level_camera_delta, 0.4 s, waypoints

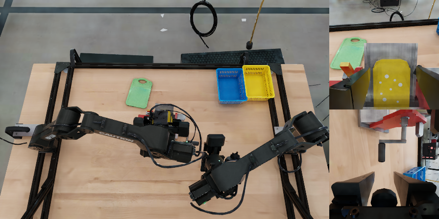R 135 917 259, -18 68 71, 8 -71 70, 35. L -9 869 366, 10 54 83, 99 -2 -11, 51. Camera 1028, -1 91 41, 100 1 0

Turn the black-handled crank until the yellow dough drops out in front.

R500500500500500500501 L494458474497500489501
